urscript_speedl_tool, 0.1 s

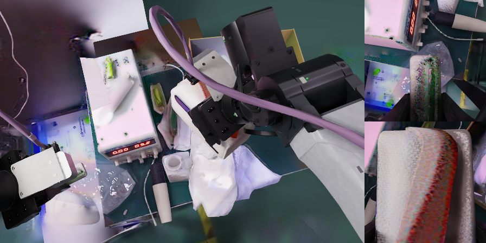R 41 441 191, -33 89 30, 77 7 64, 70. L -236 458 68, 36 89 28, 45 9 -89, 27. Camera 660, -3 93 36, 100 3 0

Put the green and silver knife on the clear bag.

speedl(in_tool([0.079, -0.109, 0.029, -0.16, 0.00, 0.23]), a=5) # right
rq_move(172) # right
speedl(in_tool([-0.038, 0.019, 0.104, -0.04, 0.00, 0.05]), a=5) # left
rq_move(255) # left
